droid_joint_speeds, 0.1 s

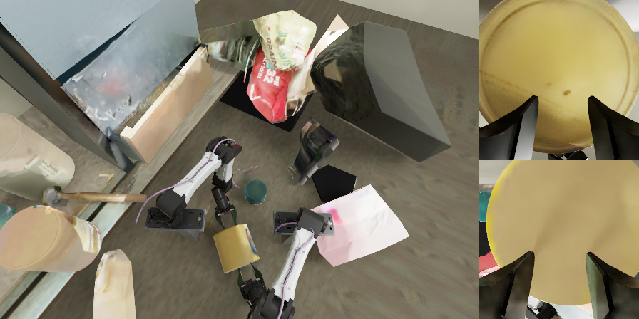R joints 154 185 99 -43 35 -38, -144 -33 109, 71 29 -64, -40 92 -2, 52. L joints -32 187 80 -20 43 -38, 40 48 100, -74 -34 -58, 38 -92 5, 49. Camera -189 -18 1234, 46 3 -89, 4 -100 -1

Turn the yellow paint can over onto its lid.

[0.09, 0.01, 0.19, -0.23, -0.02, 0.10, 0.40, -0.21, 0.02, -0.09, 0.24, 0.07, -0.19, 0.44]
